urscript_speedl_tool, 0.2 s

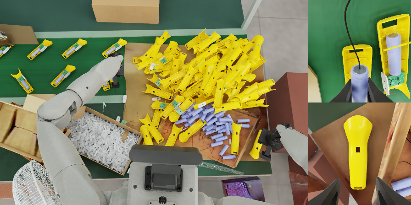R 553 1301 292, 0 100 0, -89 0 46, 45. L -229 1358 697, -20 97 10, -97 -19 -12, 18. Camera 1391, 0 93 36, 100 0 0

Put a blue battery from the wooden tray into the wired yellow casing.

speedl(in_tool([0.000, 0.000, 0.000, 0.00, 0.00, 0.00]), a=5) # right
rq_move(124) # right
speedl(in_tool([0.001, -0.011, -0.003, 0.01, -0.01, 0.02]), a=5) # left
rq_move(229) # left
